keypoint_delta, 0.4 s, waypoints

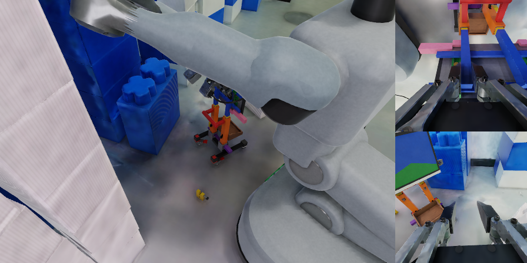R 280 661 961, -87 48 11, 14 3 99, 37. L 124 632 743, 40 88 25, -53 0 85, 16. Camera 1000, 0 75 67, 100 0 0

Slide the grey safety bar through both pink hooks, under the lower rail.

R501501500500501496502501505 L468501485524500467499500490
